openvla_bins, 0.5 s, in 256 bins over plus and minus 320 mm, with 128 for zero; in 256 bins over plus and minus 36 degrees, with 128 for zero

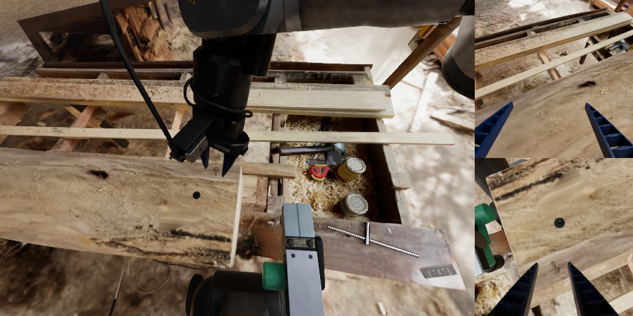R -49 20 405, -14 76 64, -88 -38 27, 41. L -484 16 335, 47 -34 81, 84 44 -31, 101. Camera 599, -6 -47 -88

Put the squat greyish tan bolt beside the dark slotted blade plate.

128 130 132 128 128 128 103 128 128 128 128 128 128 255
